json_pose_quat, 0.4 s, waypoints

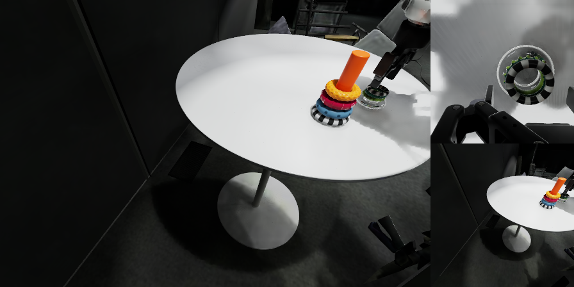R 576 -165 74, 2 -1 -100, -14 99 -1, 83. Camera 270 530 408, 62 -28 -73, -41 -91 0
{"arm": {"position": [0.576, -0.165, 0.074], "rotation": [0.009, -0.070, 0.997, -0.006], "gripper": 0.083}}

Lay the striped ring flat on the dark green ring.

{"arm": {"position": [0.572, -0.176, 0.161], "rotation": [0.000, -0.068, 0.998, -0.001]}}
